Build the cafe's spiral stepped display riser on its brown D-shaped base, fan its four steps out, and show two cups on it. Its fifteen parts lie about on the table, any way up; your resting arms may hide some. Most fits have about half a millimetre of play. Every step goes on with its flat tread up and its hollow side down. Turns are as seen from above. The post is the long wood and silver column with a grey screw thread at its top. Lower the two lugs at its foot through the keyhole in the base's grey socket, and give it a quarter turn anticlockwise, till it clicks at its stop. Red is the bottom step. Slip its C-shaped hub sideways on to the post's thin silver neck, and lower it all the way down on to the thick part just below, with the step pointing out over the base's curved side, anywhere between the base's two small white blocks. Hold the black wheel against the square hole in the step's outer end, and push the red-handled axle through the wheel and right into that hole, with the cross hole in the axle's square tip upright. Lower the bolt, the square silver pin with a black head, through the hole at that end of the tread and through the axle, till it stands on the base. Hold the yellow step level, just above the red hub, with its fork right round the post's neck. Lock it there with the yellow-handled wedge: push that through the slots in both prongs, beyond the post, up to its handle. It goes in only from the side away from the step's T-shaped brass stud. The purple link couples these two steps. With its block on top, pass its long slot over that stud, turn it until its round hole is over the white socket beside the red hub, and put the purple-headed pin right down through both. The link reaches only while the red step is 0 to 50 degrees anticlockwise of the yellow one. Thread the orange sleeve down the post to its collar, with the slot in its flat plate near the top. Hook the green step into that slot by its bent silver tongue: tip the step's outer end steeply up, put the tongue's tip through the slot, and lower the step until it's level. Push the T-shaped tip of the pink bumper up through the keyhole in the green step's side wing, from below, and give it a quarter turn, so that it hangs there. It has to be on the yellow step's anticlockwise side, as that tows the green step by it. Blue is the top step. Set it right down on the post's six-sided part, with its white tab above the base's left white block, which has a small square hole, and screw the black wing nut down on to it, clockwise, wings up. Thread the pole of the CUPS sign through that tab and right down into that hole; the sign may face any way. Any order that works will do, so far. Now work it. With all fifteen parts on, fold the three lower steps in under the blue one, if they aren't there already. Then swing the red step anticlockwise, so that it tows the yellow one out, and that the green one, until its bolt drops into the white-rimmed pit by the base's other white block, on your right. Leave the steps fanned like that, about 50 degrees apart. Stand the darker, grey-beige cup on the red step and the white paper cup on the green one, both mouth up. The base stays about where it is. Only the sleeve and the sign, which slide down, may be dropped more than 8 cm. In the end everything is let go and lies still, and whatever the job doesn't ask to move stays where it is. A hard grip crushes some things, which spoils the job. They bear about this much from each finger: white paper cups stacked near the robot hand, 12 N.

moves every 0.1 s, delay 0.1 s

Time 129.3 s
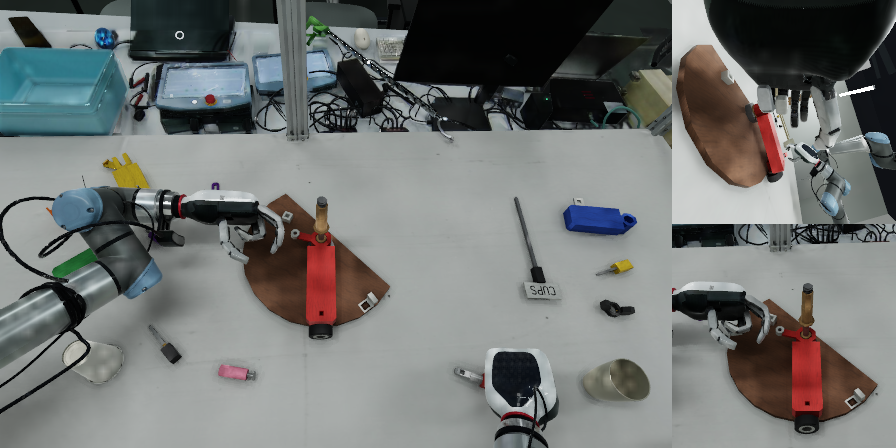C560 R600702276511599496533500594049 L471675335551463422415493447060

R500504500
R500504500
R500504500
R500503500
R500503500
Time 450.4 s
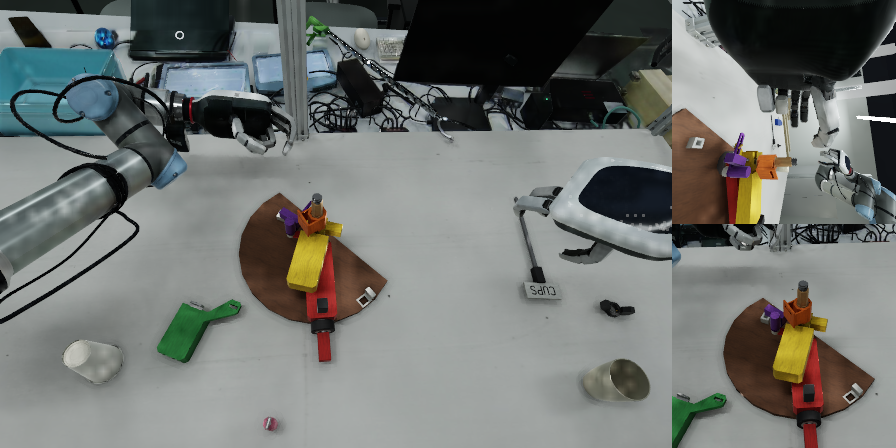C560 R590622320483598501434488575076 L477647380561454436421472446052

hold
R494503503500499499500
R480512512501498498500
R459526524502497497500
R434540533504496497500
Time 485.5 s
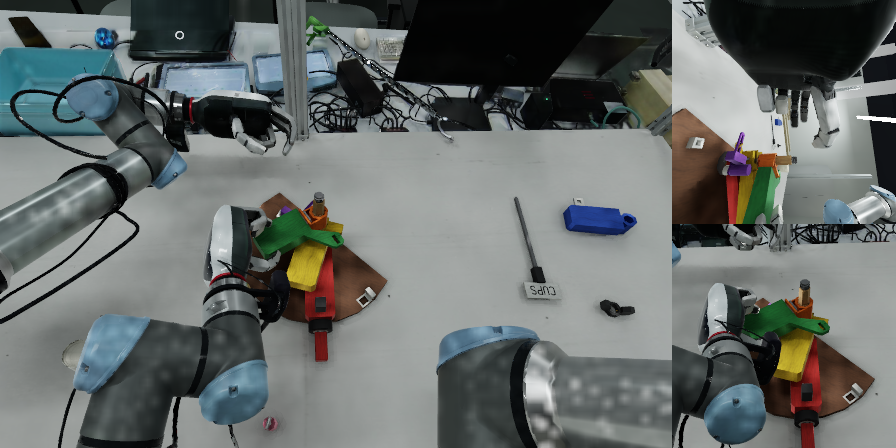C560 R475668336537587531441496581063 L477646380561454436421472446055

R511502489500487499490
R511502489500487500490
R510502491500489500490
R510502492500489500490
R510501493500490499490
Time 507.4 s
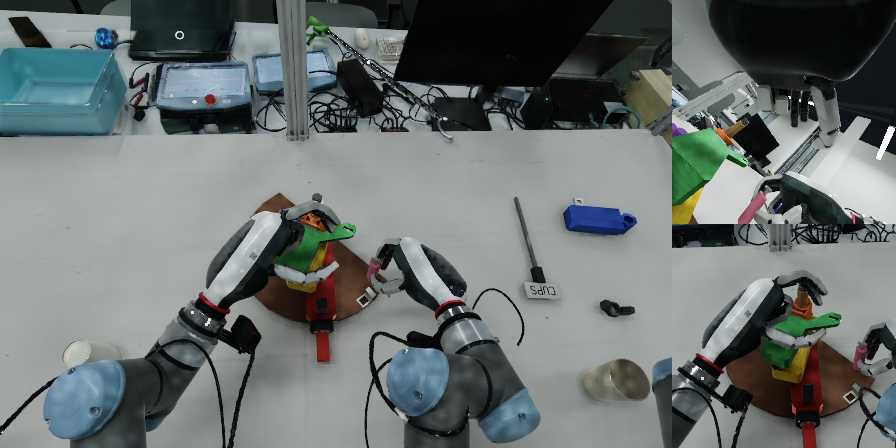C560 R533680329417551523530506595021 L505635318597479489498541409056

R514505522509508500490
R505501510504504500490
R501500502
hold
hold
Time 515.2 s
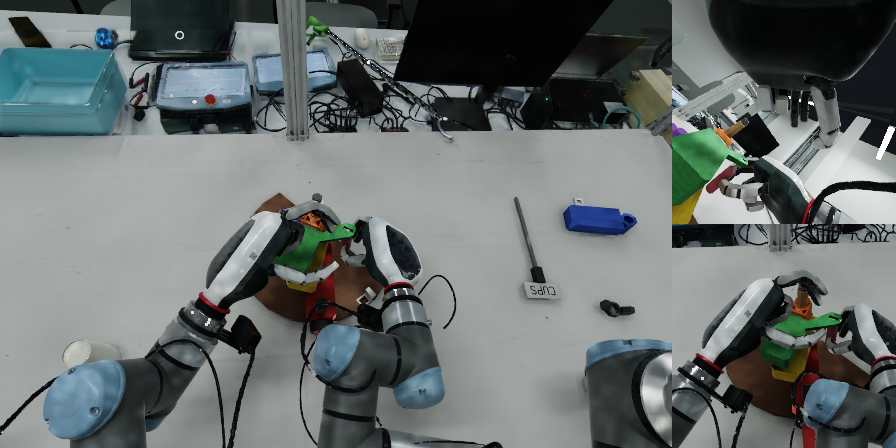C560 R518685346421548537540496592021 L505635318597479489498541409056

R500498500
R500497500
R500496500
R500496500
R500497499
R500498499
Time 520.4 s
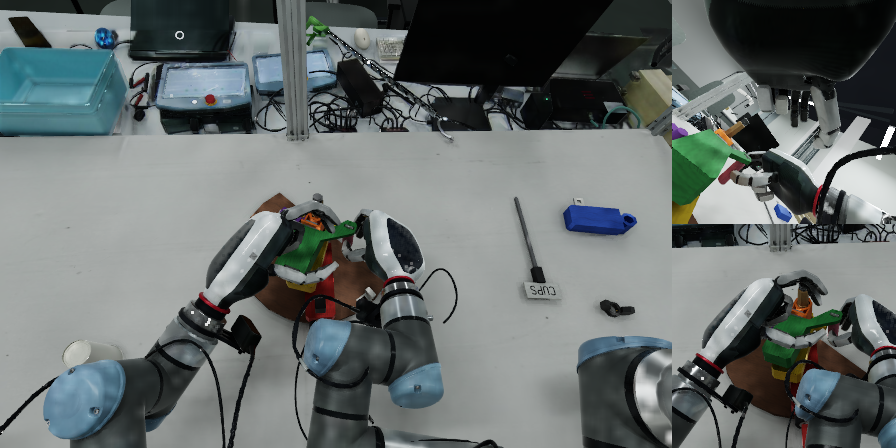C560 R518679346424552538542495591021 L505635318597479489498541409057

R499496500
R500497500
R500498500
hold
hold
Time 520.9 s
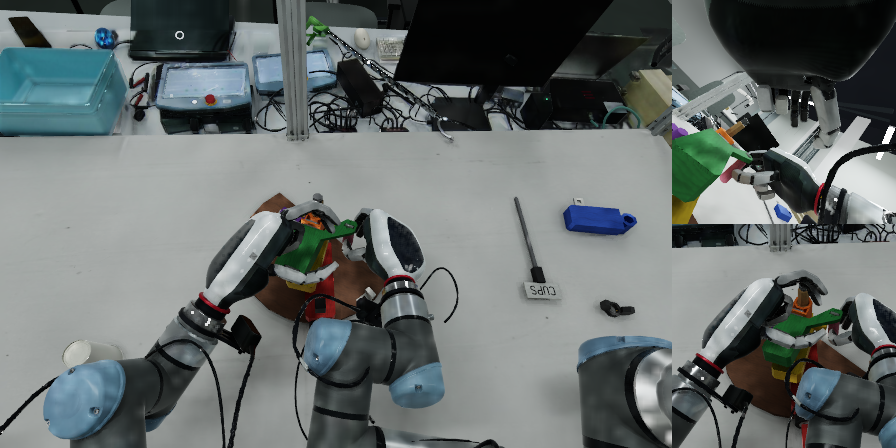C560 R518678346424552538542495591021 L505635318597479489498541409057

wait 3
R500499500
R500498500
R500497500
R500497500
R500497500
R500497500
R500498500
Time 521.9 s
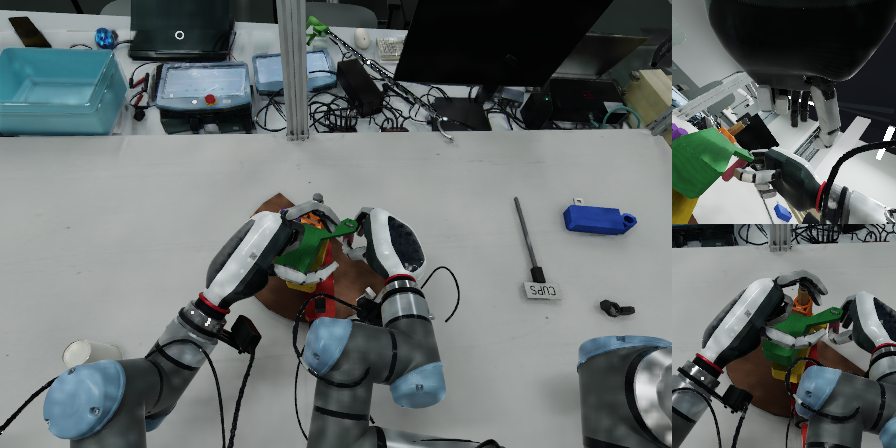C560 R519676345424552538542495591021 L505635318597479489498541409057

hold
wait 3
R500500501500495499490
R500500501500491499490
R501500501500488499490
R501501500499488500490
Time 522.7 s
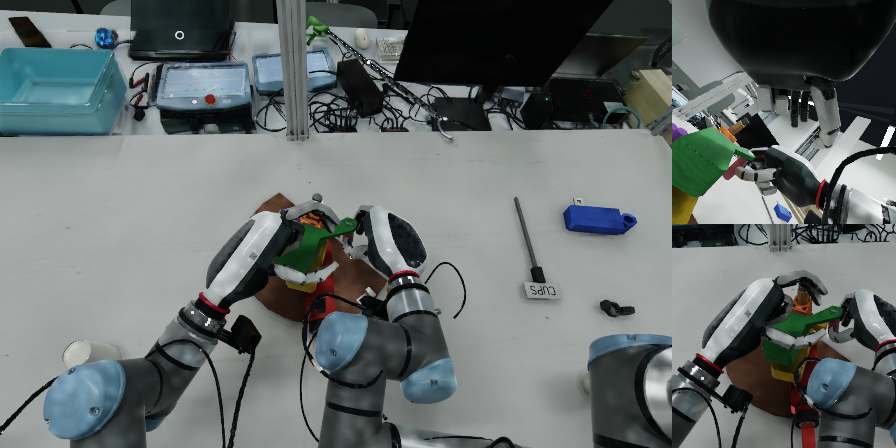C560 R518676346422553533535495593021 L505635318597479489498541409057

R500500500500500500490
R500500500500500500490
hold
R500500499500497500490
R499500499500504500490
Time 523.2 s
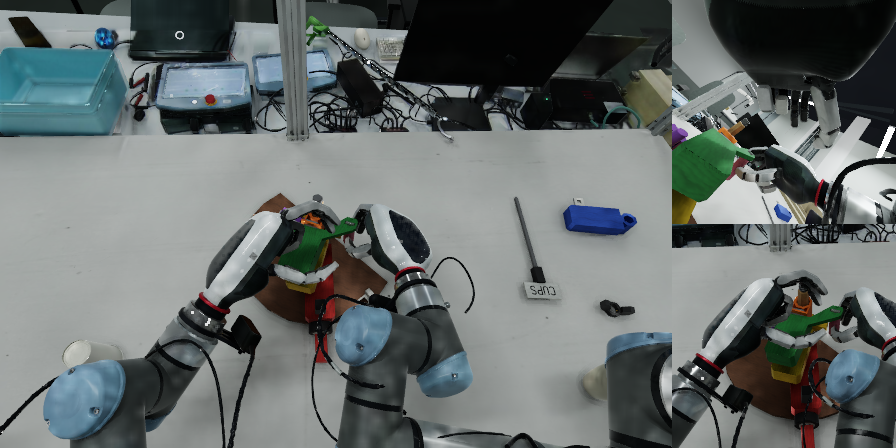C560 R519676346420553528530495595021 L505635318597479489498541409057

R499500499500507501490
R497501498500509501490
R498501498500509501490
R498501498500506500490
R498500498
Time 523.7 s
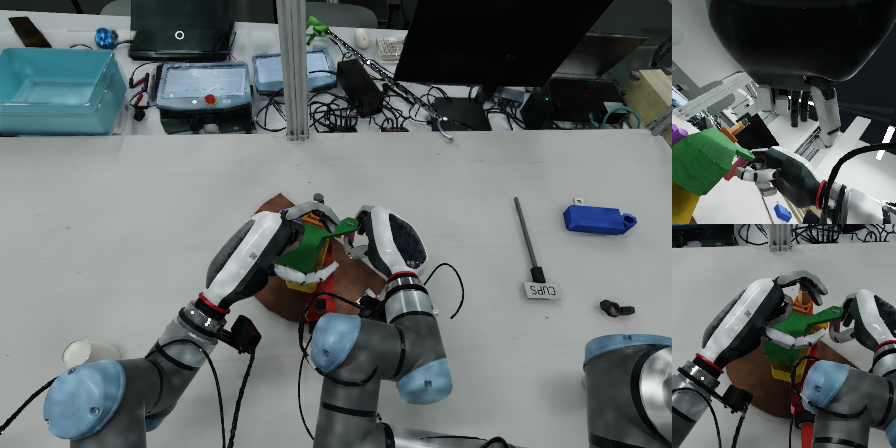C560 R519676346423553537541496591021 L505635318597479489498541409057

hold
hold
hold
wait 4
R500500500501497500490
R501500501501495499490
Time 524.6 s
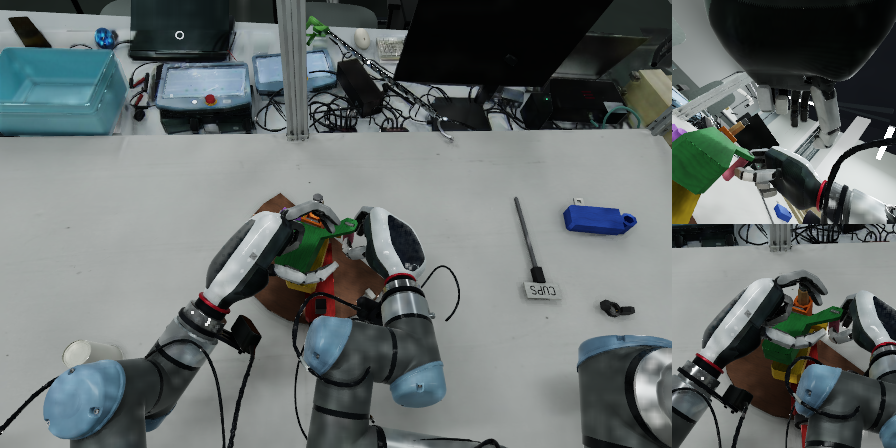C560 R518676346424552537541495591021 L505635318597479489498541409057

R502499501501495499490
R502498502
R501498501
R501499501
hold
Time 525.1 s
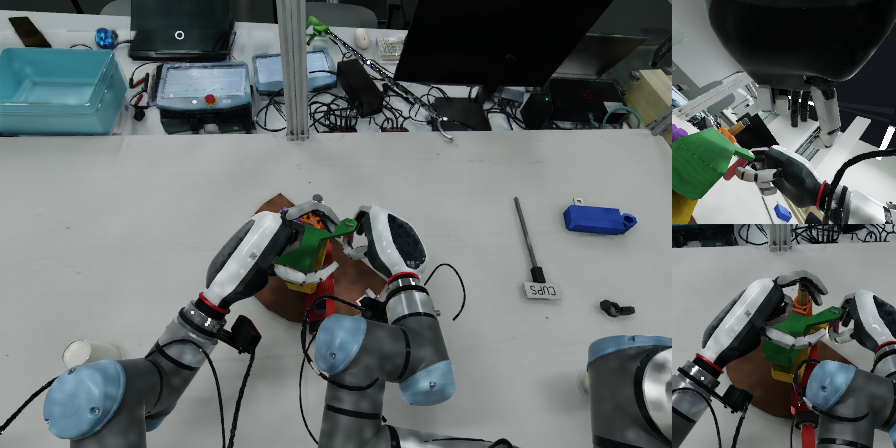C560 R519676346422553534537494593021 L505635318597479489498541409057

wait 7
R499500500
R499499500
R499498500
R499498499
R499498499
hold
R500500500
hold
hold
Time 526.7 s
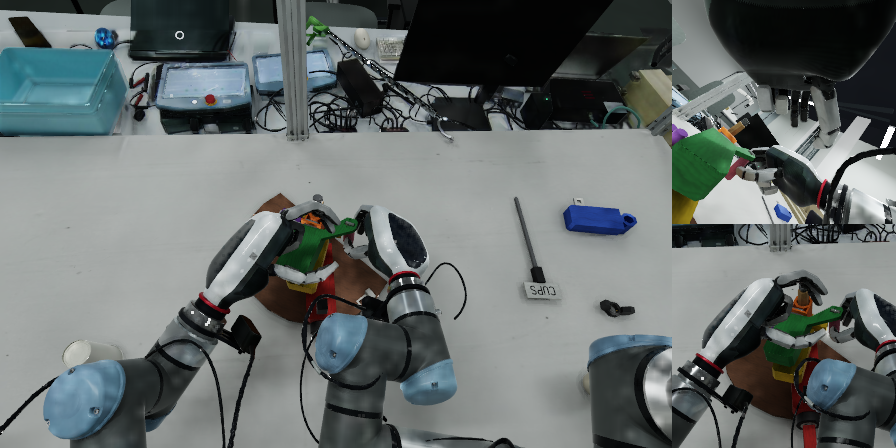C560 R519675346422553534537494593021 L505635318597479489498541409057

hold
R500500500500501499490
hold
R500499500
hold
hold
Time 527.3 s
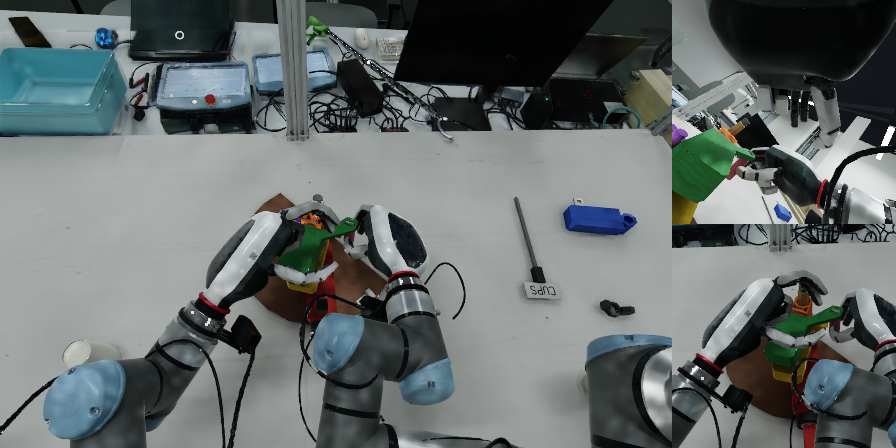C560 R519675346423554535538494592021 L505635318597479489498541409057

hold
hold
hold
R500500500500501500490
hold
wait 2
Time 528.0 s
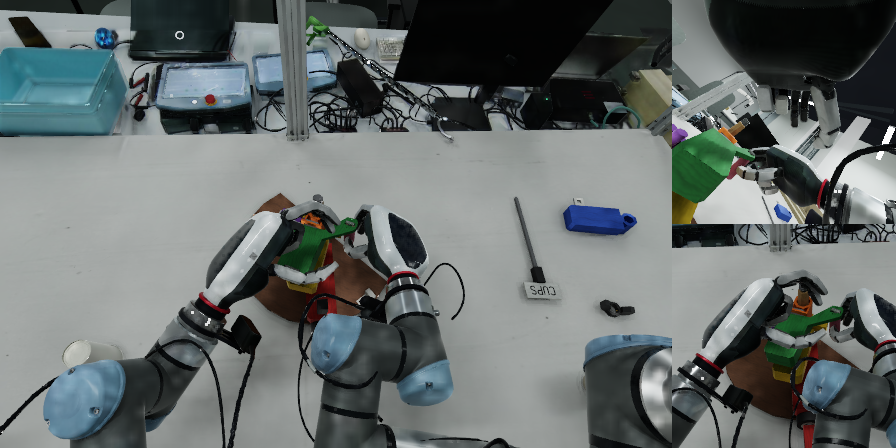C560 R519675346423554536539494592021 L505635318597479489498541409057

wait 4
R501500500501500499490
R501500500501500498490
hold
R500501500
hold
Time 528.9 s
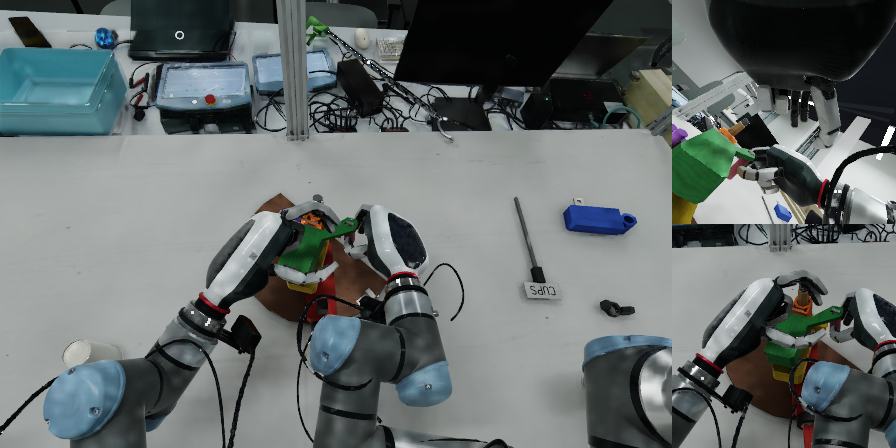C560 R519675346424554536538492592021 L505635318597479489498541409057

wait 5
R500501500
R501502500
hold
hold
hold
hold
R501500500
hold
R500501500
hold
hold
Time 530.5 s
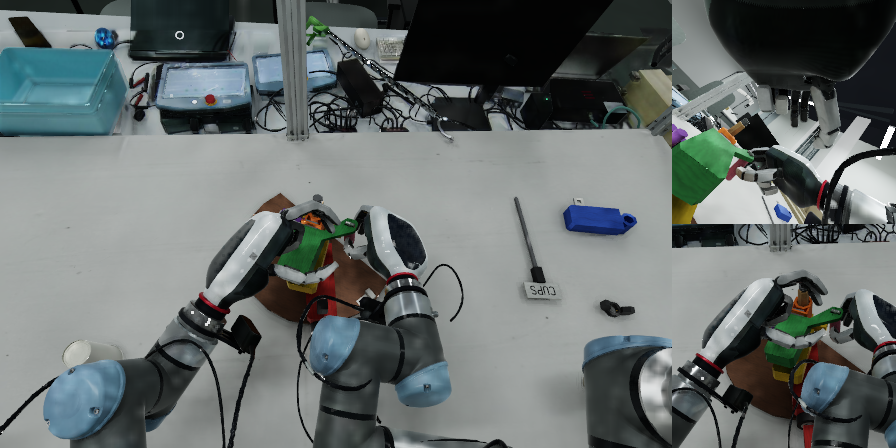C560 R519676346424554536538492592021 L505635318597479489498541409057

hold
hold
hold
hold
R501500500
R501501500
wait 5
R500501500500496499490
R500501501500492499490
R501500501499488499490
R502499502499488500490
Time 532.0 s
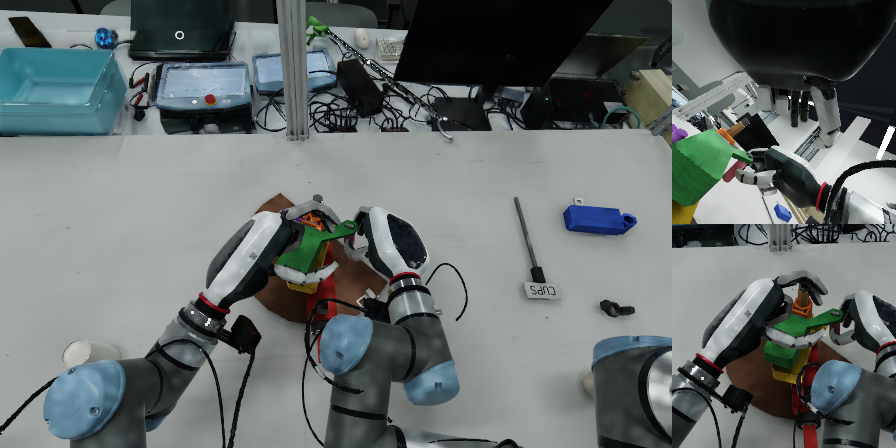C560 R519677345423555531532492594021 L505635318597479489498541409057

R502499502499488500490
R501499502499488500490
R501498502499492500490
R501498501500497500490
hold
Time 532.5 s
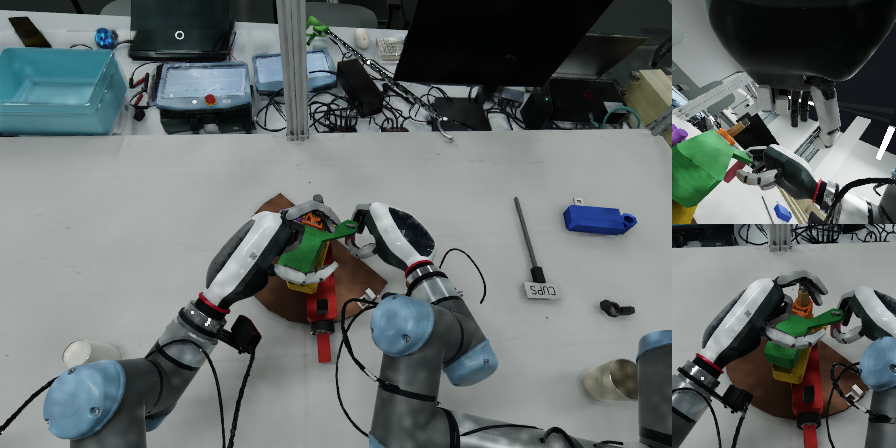C560 R519677346419556517517494598021 L505635318597479489498541409057

hold
hold
R499500501499493502490
R498501501498487504490
R500500502497483505490
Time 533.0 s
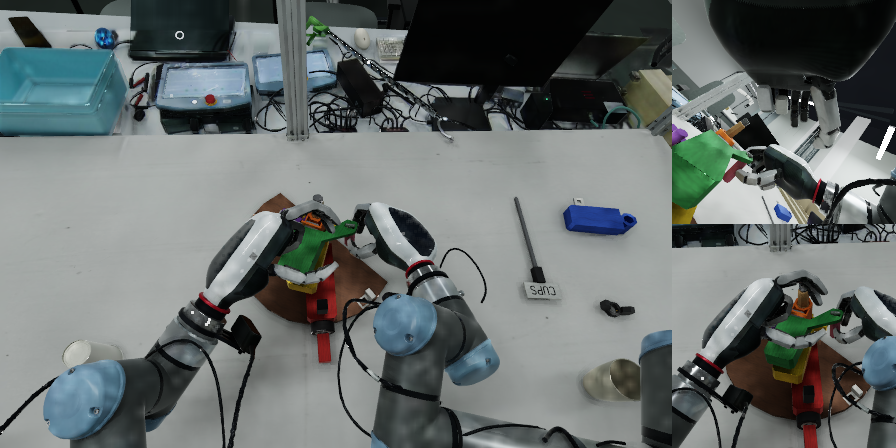C560 R519677346417554514513494599021 L505635318597479489498541409057

R501500502498483505490
R501500502498483504490
R501500502499482504490
R501500502499482502490
R502501503500482501490
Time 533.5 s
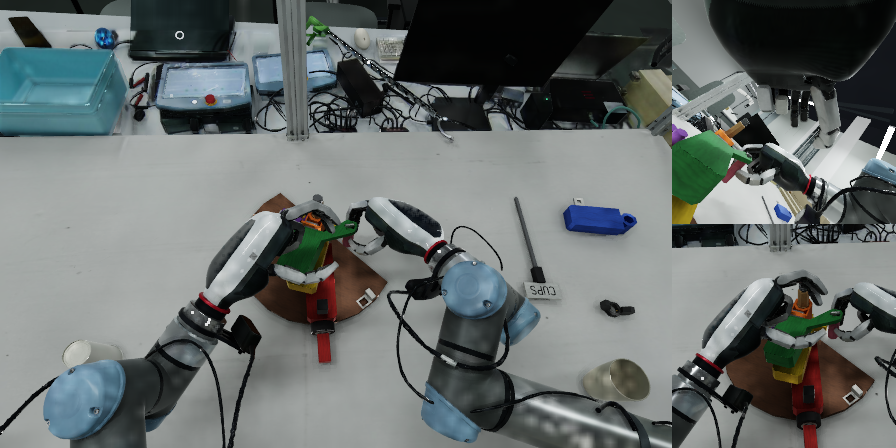C560 R519677346413549488486498599021 L505635318597479489498541409057

R502502503500482500490
R502502503500482500490
R502501502500489500490
R502500502500496500490
hold
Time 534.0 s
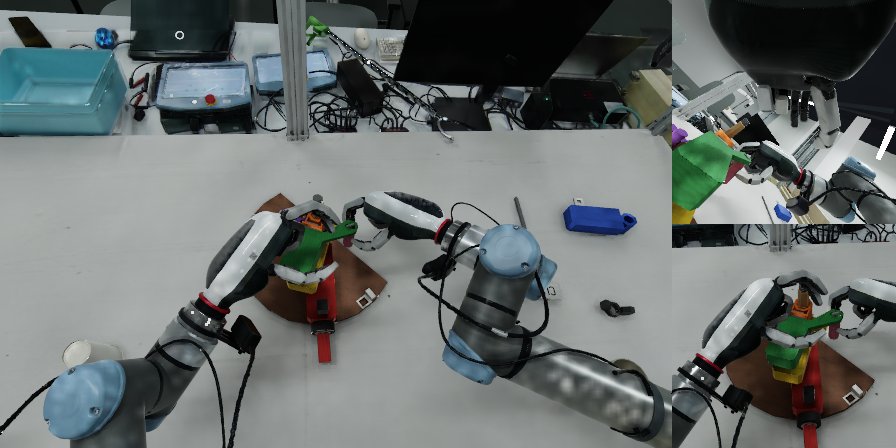C560 R519678347418548468462498593021 L505635318597479489498541409057

hold
hold
R500500500500500500524
R500500500500500500524
R500500500500500500519
R500500500500500500506
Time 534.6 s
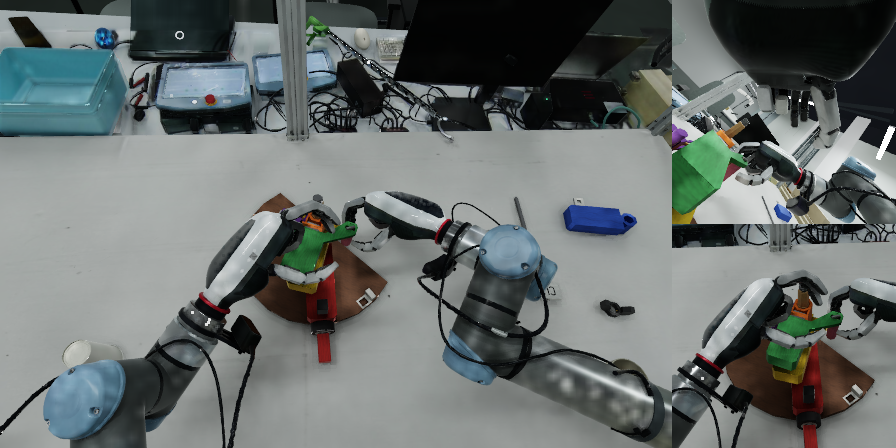C560 R519678347418548468463498593032 L505635318597479489498541409057

hold
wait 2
R500500499500507500500
R499500499500515500500
R499500498500520500500
R498499498500521500500
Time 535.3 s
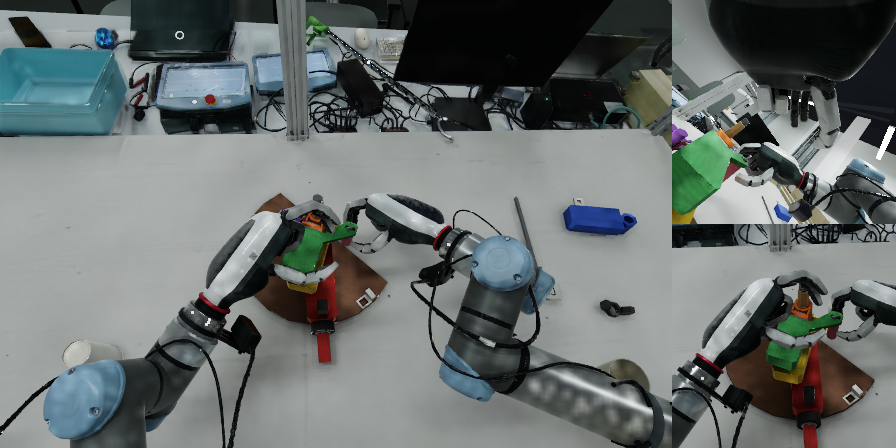C560 R520678347415548477473498596033 L505635318597479489498541409057

R498499498500520500500
R497499498500521501500
R497499499501520501500
R497500498500521500500
R497500499500520500500
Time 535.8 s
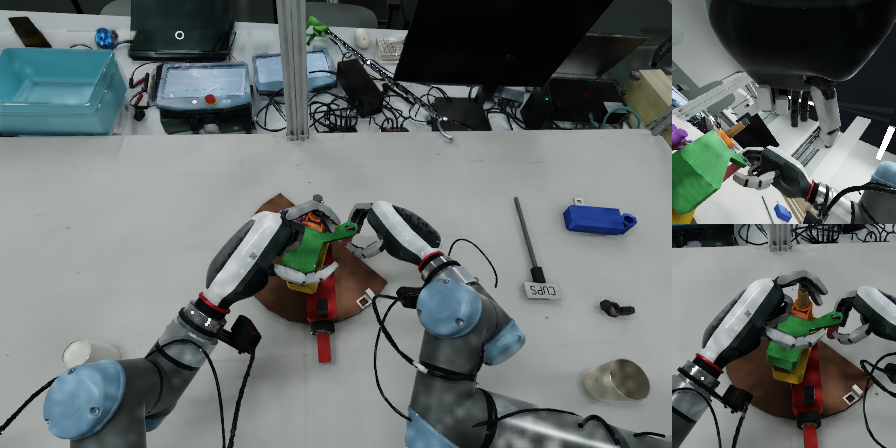C560 R520678346412548506506498600033 L505635318597479489498541409057

R497499499500521500500
R497499499500520500500
R497499498500521500500
R497500499500513501464
R497500499501506501464
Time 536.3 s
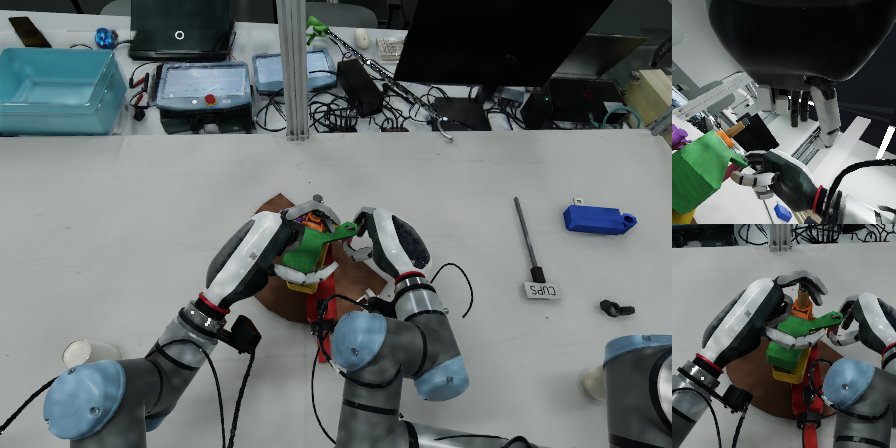C560 R519678346419548533537498593026 L505635318597479489498541409057

R499500500500500500485
R500500500500500500485
R500500500500500500485
hold
hold
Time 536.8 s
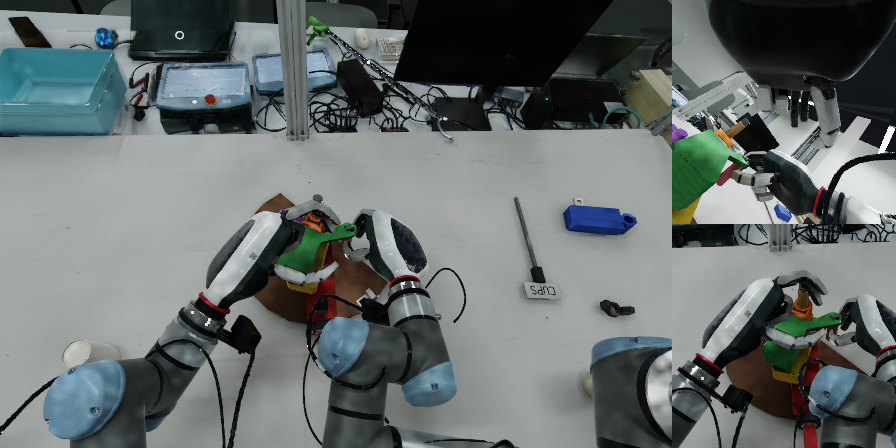C560 R518678345419548535539498592020 L505635318597479489498541409057

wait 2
R501499501500493499490
R501497501500487499490
R502496502500481500490
R502498502500480500490
R502499502500479500490
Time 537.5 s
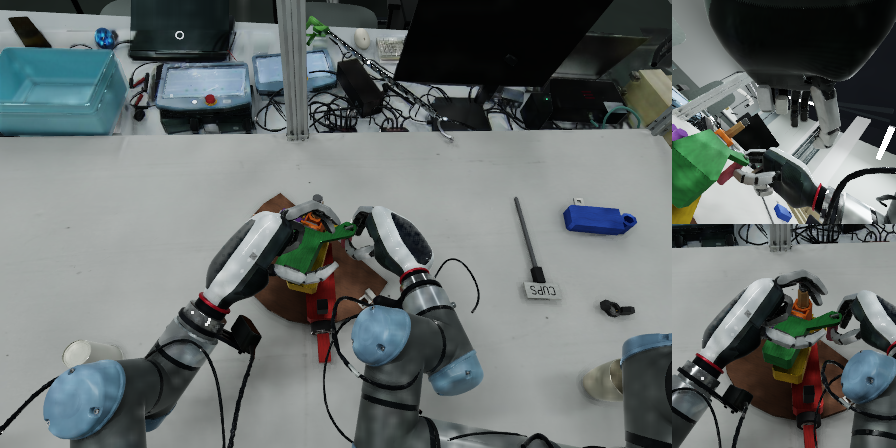C560 R519677346415548522524498597020 L505635318597479489498541409057

R502499501500479500490
R502499502500480500490
R502499502500480500490
R501500502500479500490
R501500502500479500490
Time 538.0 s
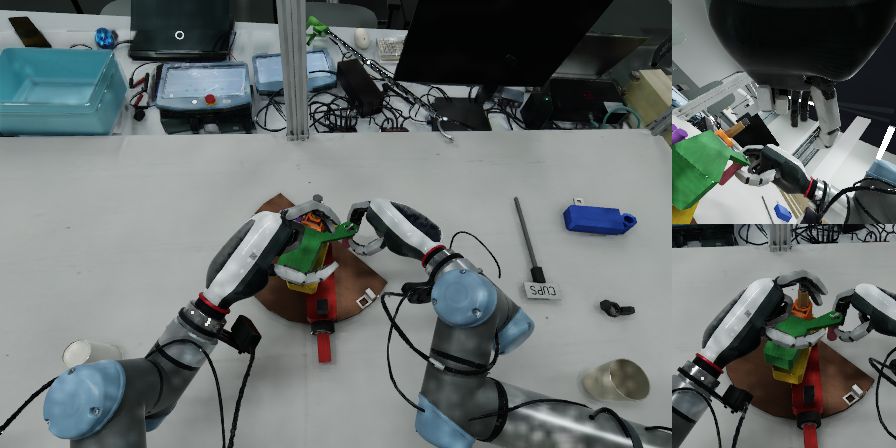C560 R519677346413548493491498600020 L505635318597479489498541409057

R501501502500479500490
R502501502500480500490
R502501502500487500490
R502500502500494500490
hold
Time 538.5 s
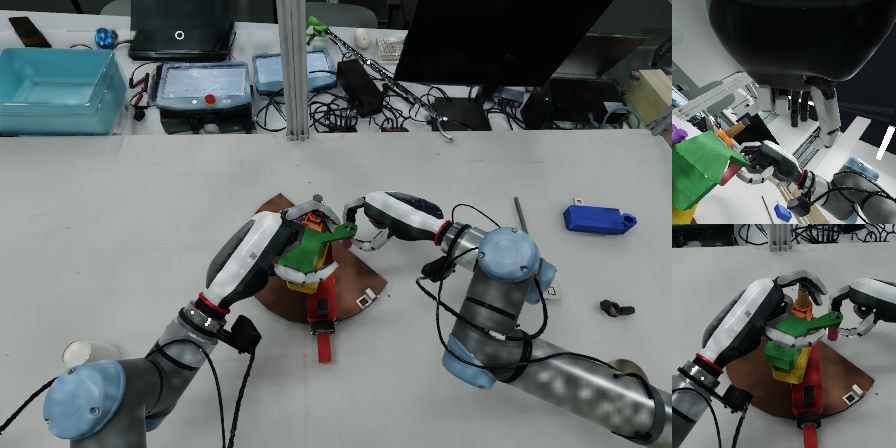C560 R519677347418548469464498593020 L505635318597479489498541409057

hold
hold
R500500500500500500514
R500500500500500500511
R500500500500500500510
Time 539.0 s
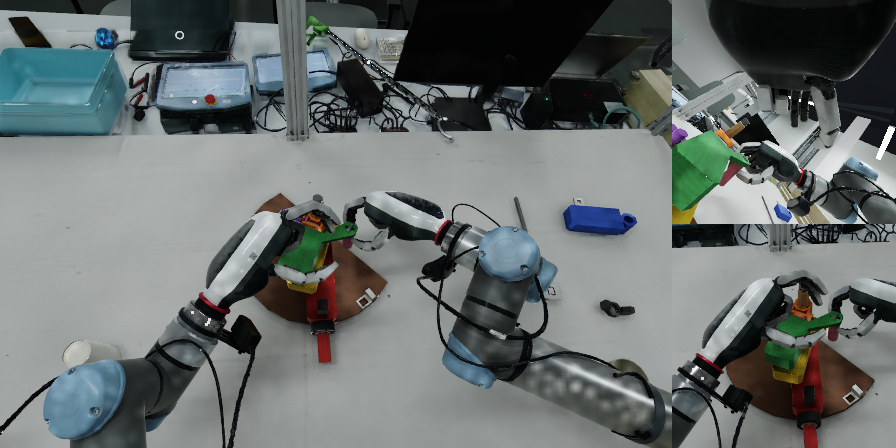C560 R519678347418548469464498593021 L505635318597479489498541409057

hold
hold
hold
R502499501500500500512
R503498501500500500512
R508495503500500500509
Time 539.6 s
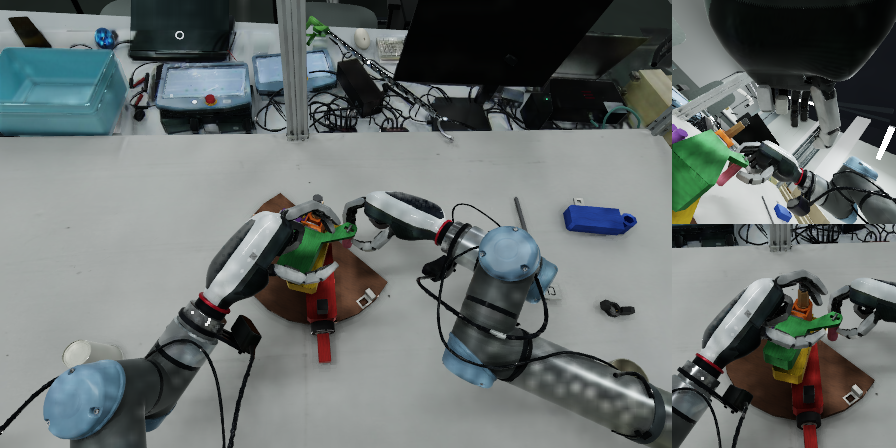C560 R520677347418548469464498593026 L505635318597479489498541409057

R510493503500500500505
R512492505
R510494504
R510494504
R509494502
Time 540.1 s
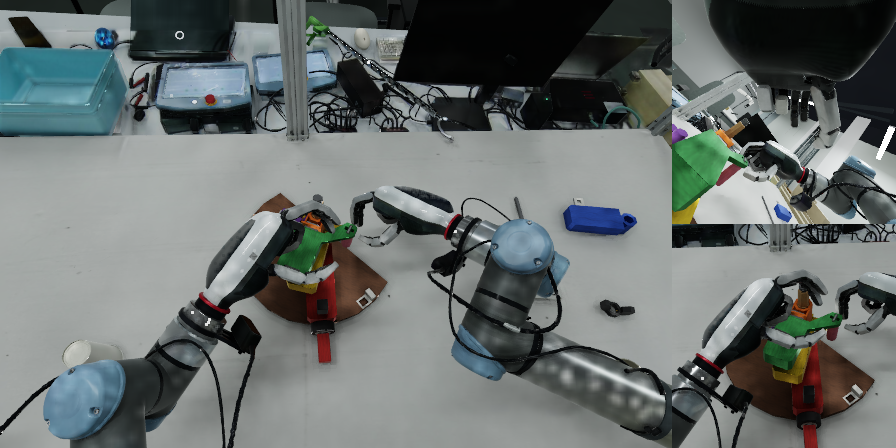C560 R524675349418548469464498593029 L505635318597479489498541409057

R508494502
R507495502
R507496502
R506496502
R505496501
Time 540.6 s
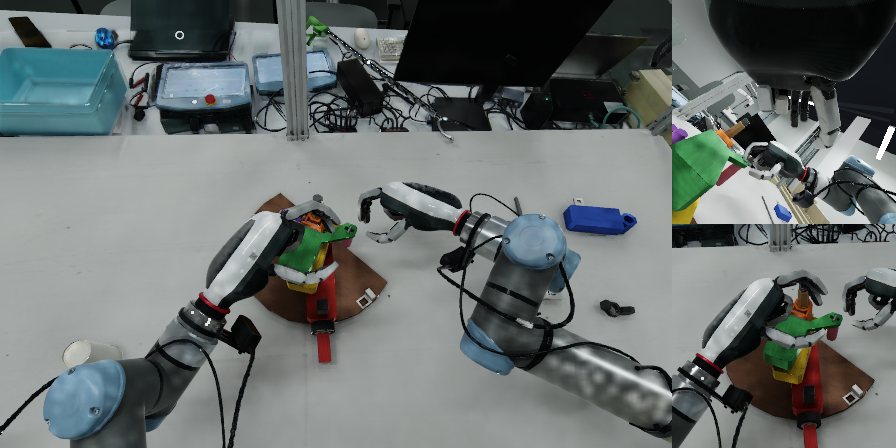C560 R527673350418548469464498593029 L505635318597479489498541409057

R504496501
R504497501
R504497502
R503497501
R503497501
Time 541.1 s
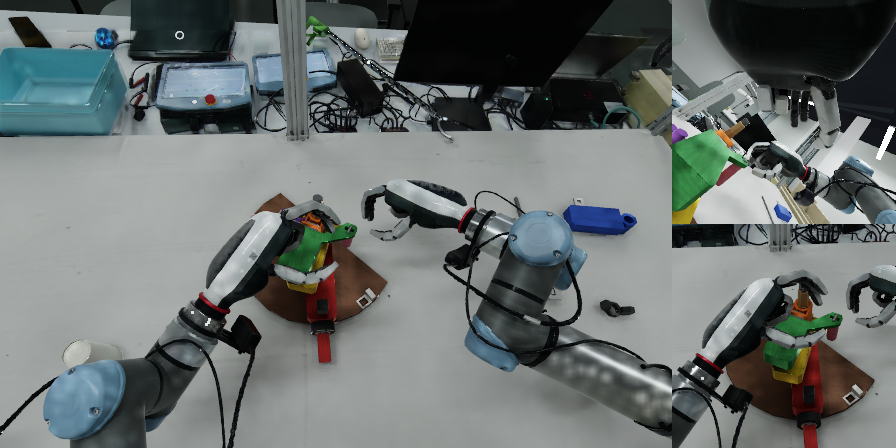C560 R529672351418548469464498593029 L505635318597479489498541409057

R503498500
R503498501
R503498500
R502498501
R502498500
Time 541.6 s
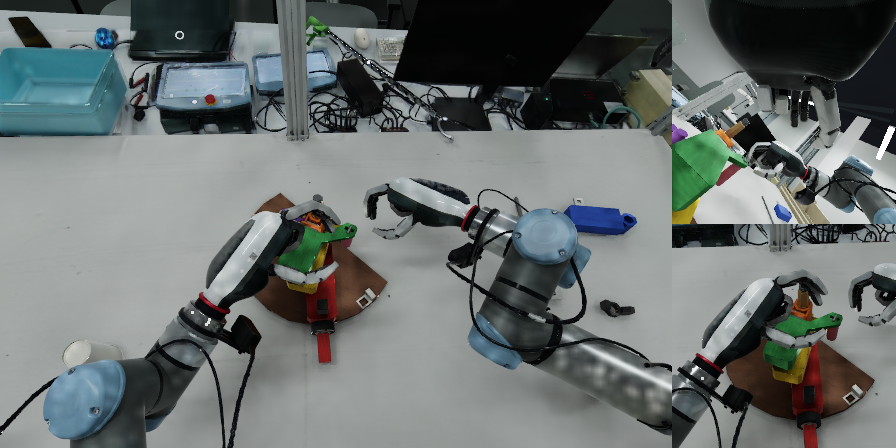C560 R531671351418548469464498593029 L505635318597479489498541409057

R502498501
R502498500
R502498501
R502498500
R503498501
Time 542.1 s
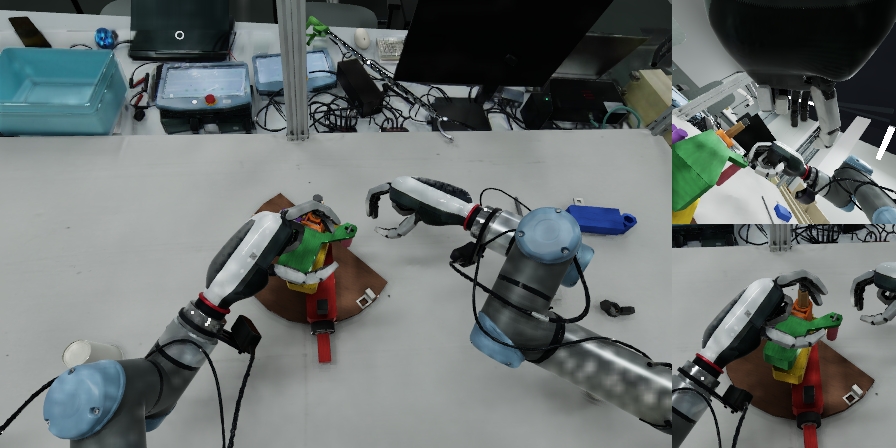C560 R531671351418548469464498593029 L505635318597479489498541409057

R503498500
R502498500
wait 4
L501498501
L502494503502503499500
L503487506505507499500
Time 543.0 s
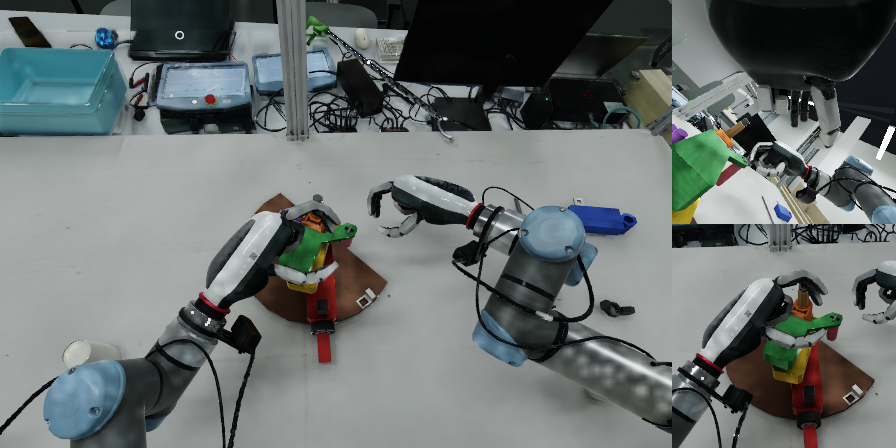C560 R532670352418548469464498593029 L505635318597479488498541409057

L503480510508511498500
L501476511510514498500
L498474510511517498500
L493473509512519500500
L487476507513521502500
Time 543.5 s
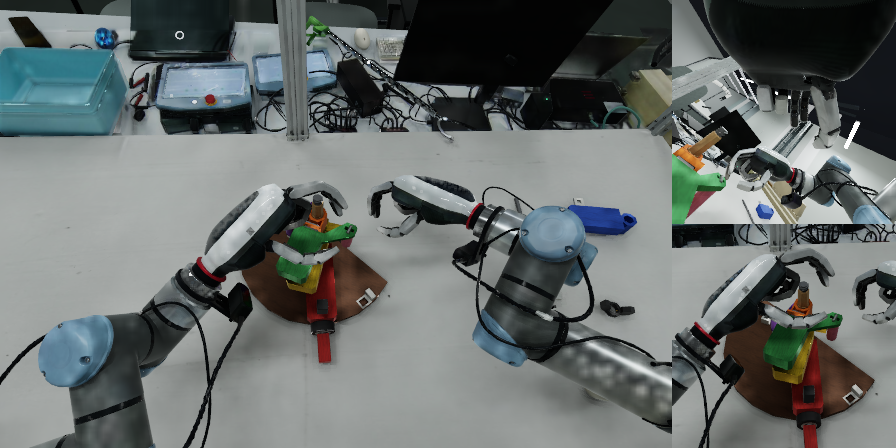C560 R532670352418548469464498593029 L506626322592479466481553417057

L481480506514521504500
L474486505514521506500
L468492504513520508500
L462498504513520510500
L458503504512518512500
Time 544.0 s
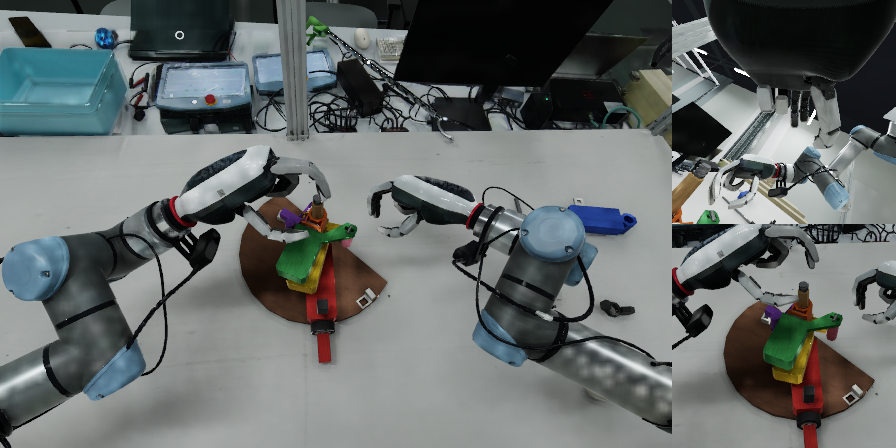C560 R532670352418548469464498593029 L496620323577497436453565440057

L456507506511515513500
L458509506509512512500
L462510507508510511500
L470508506506507509500
L480505505504504506500
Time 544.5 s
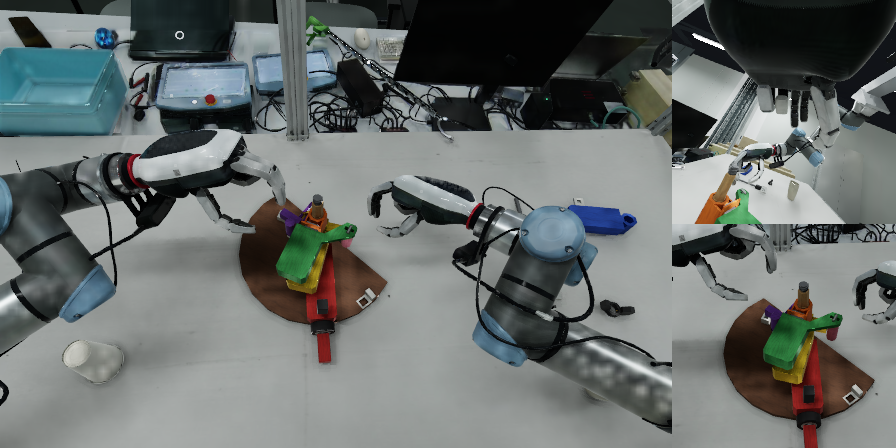C560 R532670352418548469464498593029 L478623325560520422430561462057

L491501502
L497500501
hold
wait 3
R508482512501501499509
R517465523501503497509
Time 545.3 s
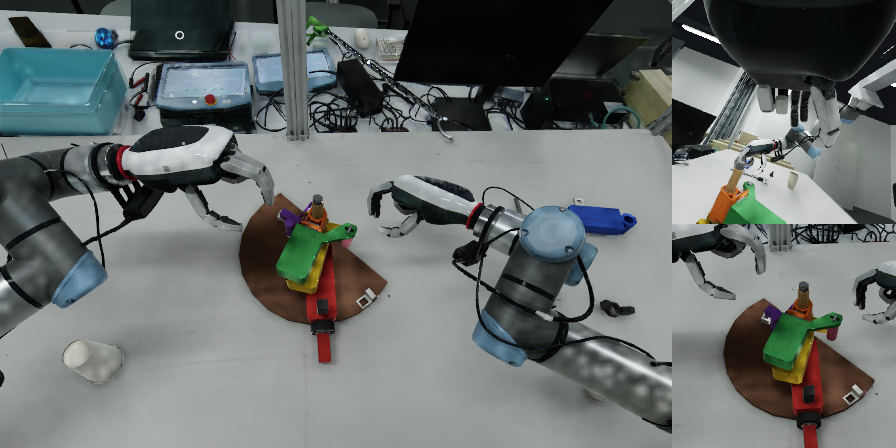C560 R533670352418548469464498593031 L474624326557524421427559466057

R523450532501504496512
R522450531501503496509
R521450531502503497512
R521450531502503497510
R521451531502503496512
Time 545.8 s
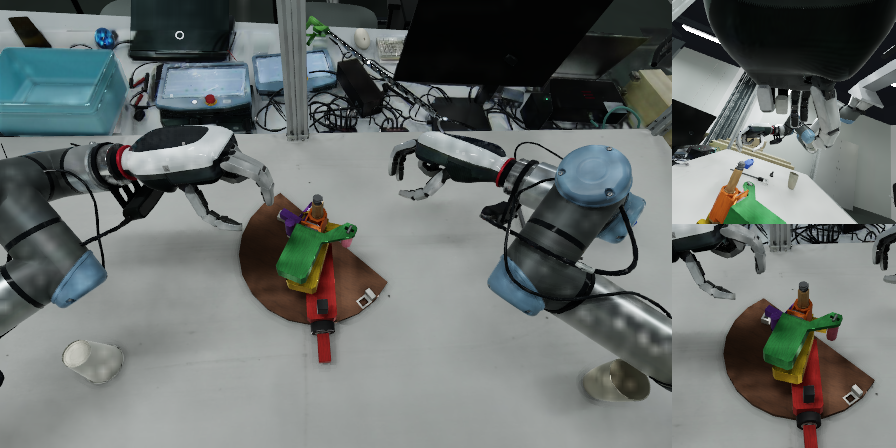C560 R543649365419553474469499595042 L474624326557524421427559466057

R522450531501503496510
R522451531501503496507
R522451532501504496505
R522451532502503496500
R522451532502503496500
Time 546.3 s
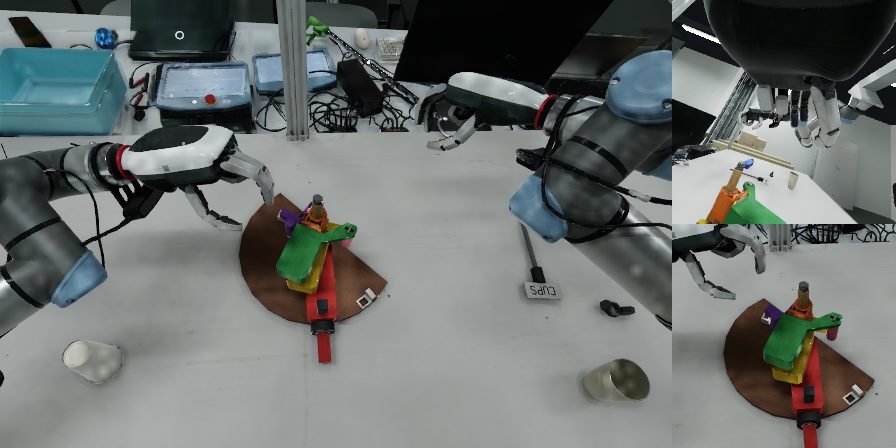C560 R553627379422559479474499596049 L474624326557524421427559466057

R514468520501502498500
R506486510
R499500500
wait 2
R505505504
R523516514500502498500
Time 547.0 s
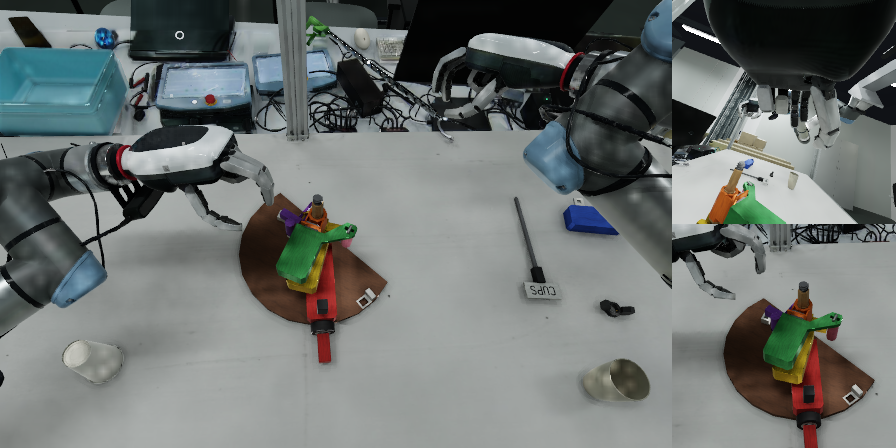C560 R558617385423561482476498597050 L474624326557524421427559466057

R550534528500504497500
R582550540501507495500
R610565544501509494500
R637576540501510493500
R596551524500507496500
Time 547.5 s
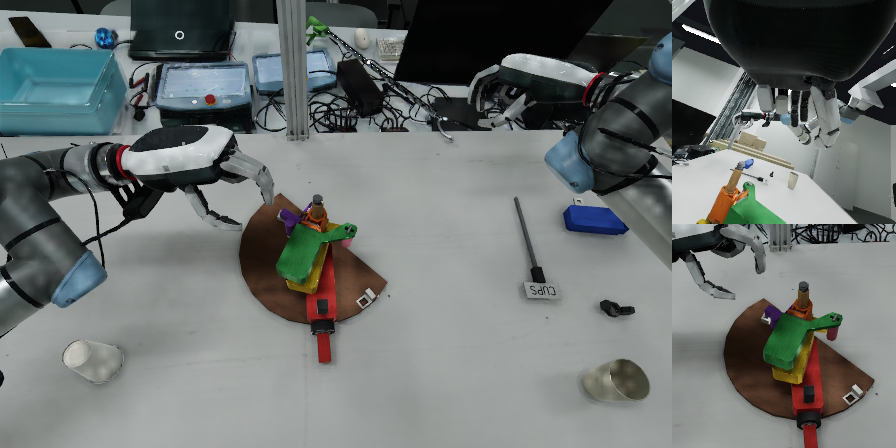C560 R589637399425566489484499599050 L474624326557524421427559466057

R609555514500507496500
R629563503500509495500
R617557502500508495500
R619554488500508495500
R628557475500508495500
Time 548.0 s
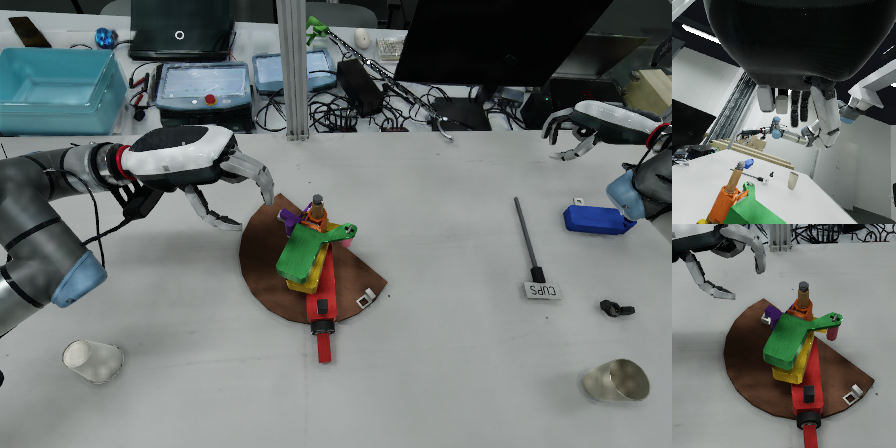C560 R640663404430571498496499600050 L474624326557524421427559466057

R617552475500507496500
R606546466499507497500
R603544458499506497500
R592539461499506497500
R572530462500505497500
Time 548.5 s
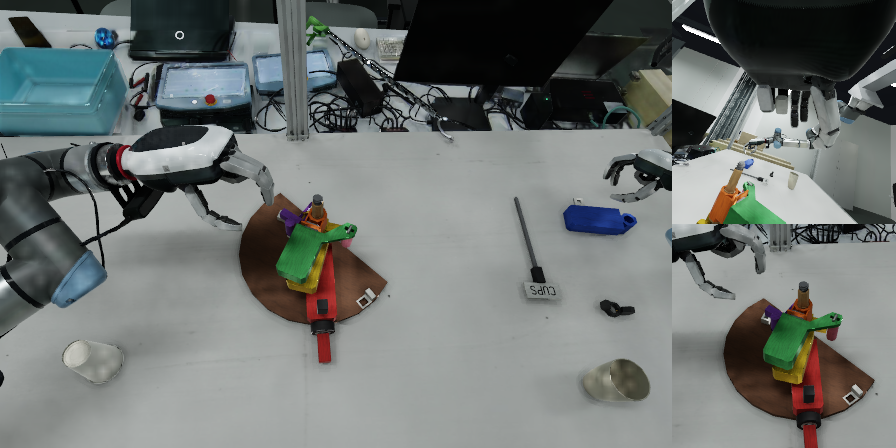C560 R692686389434575505508500600050 L474624326557524421427559466058

R558524465500504498500
R560525464500504498500
R527510484
R506503496
hold
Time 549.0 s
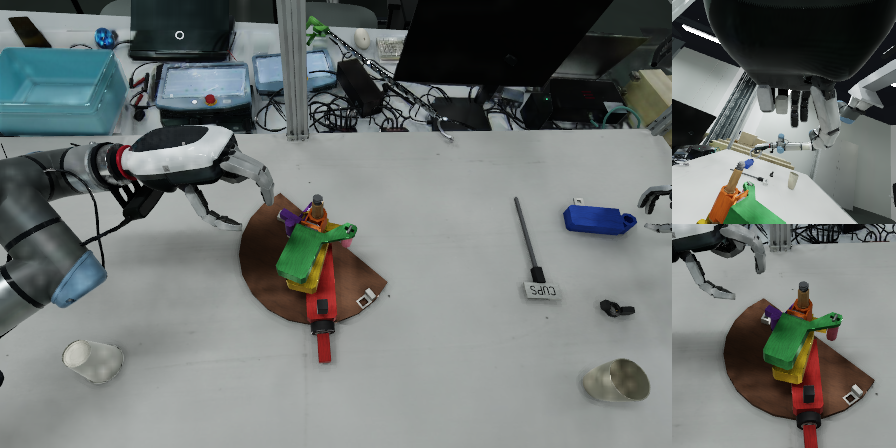C560 R713695377436577508512500599050 L474624326557524421427559466058

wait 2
R498503500
R496506500
R494509500
R494508500
R494508500
R495506500
